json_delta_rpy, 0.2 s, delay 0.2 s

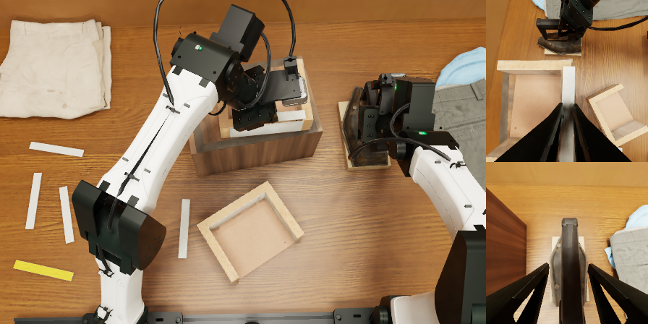R 417 -260 125, 64 0 -77, 1 -100 1, 59. L 373 -31 225, 5 -52 -85, -100 -7 -2, 17. Camera 27 23 907, 35 0 -94, -2 -100 -1

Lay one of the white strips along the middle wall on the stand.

{"right": {"position": {"x": -0.2, "y": 0.3, "z": 0.6}, "grip": 0.62}, "left": {"position": {"x": 0.3, "y": -0.2, "z": 0.4}, "grip": 0.10}}
